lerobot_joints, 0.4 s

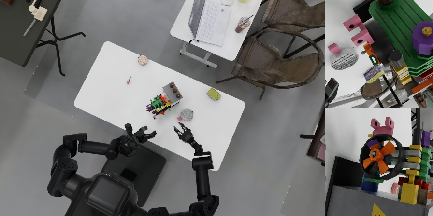R joints -31 -54 62 -82 -40 -13 35, 468 -168 120, 37 84 -40, 93 -37 9, 31. L joints -9 35 -69 -118 76 -24 41, 376 -24 157, 81 -44 -40, 2 -65 76, 102. Camera 423 -72 1383, 9 4 -100, 45 -89 0
{"right_j1.pos": -30.7, "right_j2.pos": -54.3, "right_j3.pos": 62.4, "right_j4.pos": -81.8, "right_j5.pos": -40.3, "right_j6.pos": -13.2, "right_j7.pos": 34.7, "right_grip.pos": 29, "left_j1.pos": -9.4, "left_j2.pos": 34.8, "left_j3.pos": -68.8, "left_j4.pos": -118.3, "left_j5.pos": 76.1, "left_j6.pos": -24.4, "left_j7.pos": 41.4, "left_grip.pos": 96}

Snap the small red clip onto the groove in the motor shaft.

{"right_j1.pos": -38.2, "right_j2.pos": -59.5, "right_j3.pos": 64.8, "right_j4.pos": -83.6, "right_j5.pos": -34.7, "right_j6.pos": -0.9, "right_j7.pos": 43.7, "right_grip.pos": 25, "left_j1.pos": -9.4, "left_j2.pos": 34.8, "left_j3.pos": -68.8, "left_j4.pos": -118.3, "left_j5.pos": 76.1, "left_j6.pos": -24.4, "left_j7.pos": 41.4, "left_grip.pos": 95}
